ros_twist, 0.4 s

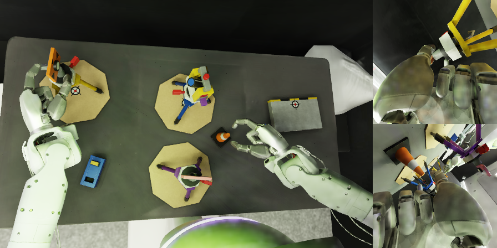R 384 -154 93, 18 80 -57, -97 25 4, 42, tips -54 -64 201, -51 -115 200, -29 -73 101, -9 -77 96, 11 -85 87. L 584 351 177, 84 -51 -20, 50 86 -7, 46, tips -48 70 198, -49 125 197, -23 80 98, -2 81 92, 15 86 84. Camera 324 163 857, 14 -20 -97, -11 -98 19

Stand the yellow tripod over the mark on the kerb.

right_twist: {linear: {x: 0.000, y: 0.000, z: 0.000}, angular: {x: 0.00, y: 0.00, z: 0.00}}
right_gripper: {position: 0.045}
right_thumb: {thumb_x: 0.000, thumb_y: 0.000, thumb_z: 0.000}
right_index: {index_x: 0.000, index_y: 0.000, index_z: 0.000}
right_middle: {middle_x: 0.000, middle_y: 0.000, middle_z: 0.000}
right_ring: {ring_x: 0.000, ring_y: 0.000, ring_z: 0.000}
right_little: {little_x: 0.000, little_y: 0.000, little_z: 0.000}
left_twist: {linear: {x: 0.009, y: -0.006, z: 0.010}, angular: {x: 0.00, y: 0.02, z: 0.00}}
left_gripper: {position: 0.029}
left_thumb: {thumb_x: 0.008, thumb_y: 0.017, thumb_z: -0.005}
left_index: {index_x: 0.008, index_y: -0.021, index_z: -0.004}
left_middle: {middle_x: 0.000, middle_y: 0.000, middle_z: 0.000}
left_ring: {ring_x: 0.000, ring_y: 0.000, ring_z: 0.000}
left_little: {little_x: 0.000, little_y: 0.000, little_z: 0.000}
